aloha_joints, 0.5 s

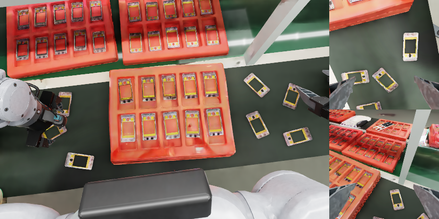R joints 15 57 -10 -128 53 32 51, 249 -396 323, 74 32 -59, 39 -92 -1, 82. L joints 114 48 -84 -132 -39 14 -34, 253 279 185, 0 0 -100, -96 28 0, 83. Camera 88 -18 831, 26 -3 -97, -12 -99 0
[1.987, 0.841, -1.463, -2.304, -0.677, 0.246, -0.593, 1.00, 0.253, 0.996, -0.166, -2.238, 0.923, 0.560, 0.885, 0.99]

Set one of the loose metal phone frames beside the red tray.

[2.071, 0.814, -1.437, -2.337, -0.631, 0.296, -0.492, 0.80, 0.253, 0.996, -0.166, -2.238, 0.923, 0.560, 0.885, 0.99]
